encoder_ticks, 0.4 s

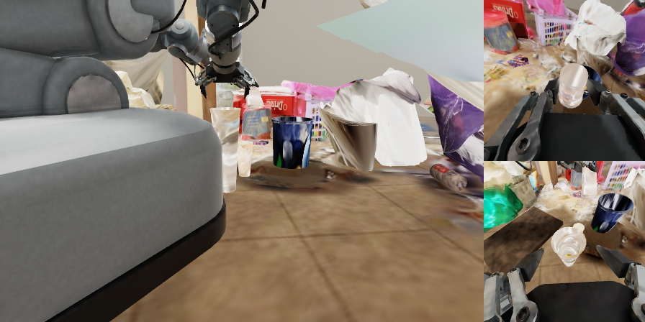R joints -113 50 12 133 15 -22 6, 243 -91 272, 64 42 -65, 54 -84 -1, 100. L joints 36 -54 35 -106 -69 11 -40, 525 -13 297, 77 -38 -51, -30 -92 24, 48. Camera -476 -579 323, 83 50 -25, 52 -85 0
766,2617,2188,3566,2215,1794,2120,100,2461,1431,2445,847,1269,2172,1597,48

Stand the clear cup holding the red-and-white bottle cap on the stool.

771,2608,2181,3566,2222,1795,2131,101,2503,1505,2447,767,1288,2161,1549,45
